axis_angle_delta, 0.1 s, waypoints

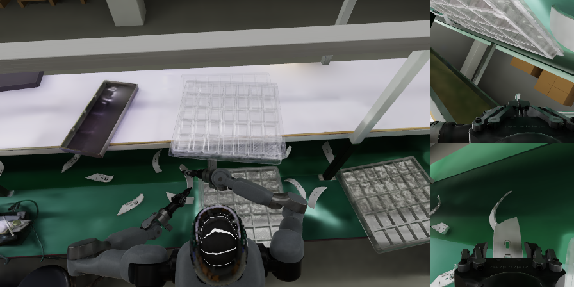R 539 146 180, 49 62 -61, 30 -78 -55, 60. L 451 131 141, 74 -67 -5, 58 67 -47, 3. Camera -137 3 1429, 56 -2 -83, -6 -100 -2

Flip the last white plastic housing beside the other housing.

right position: 0.0 0.0 0.0; rotation: 0.39 -0.53 -0.75 0.8; gripper: 6.0
left position: 0.0 0.0 0.0; rotation: -0.88 -0.16 -0.45 0.2; gripper: 0.0
